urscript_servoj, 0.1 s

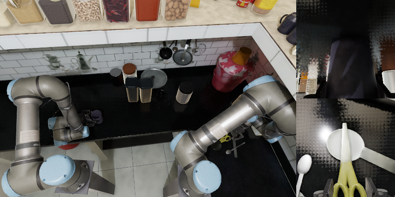R joints 30 -35 97 -120 -93 -183, 344 -658 47, -30 46 -84, 83 55 0, 53. L joints 106 -13 122 -221 -150 -116, 441 338 70, 43 -76 -48, 87 50 0, 73. Camera -103 -50 1199, 55 0 -84, 4 -100 3
servoj([0.5310, -0.6096, 1.6900, -2.0989, -1.6147, -3.1936]) # right
rq_move(101) # right
servoj([1.8585, -0.2343, 2.1314, -3.8582, -2.6146, -2.0250]) # left
rq_move(42) # left

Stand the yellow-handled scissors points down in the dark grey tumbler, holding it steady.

servoj([0.5305, -0.6082, 1.6921, -2.1042, -1.6140, -3.1993]) # right
rq_move(102) # right
rq_move(157) # left
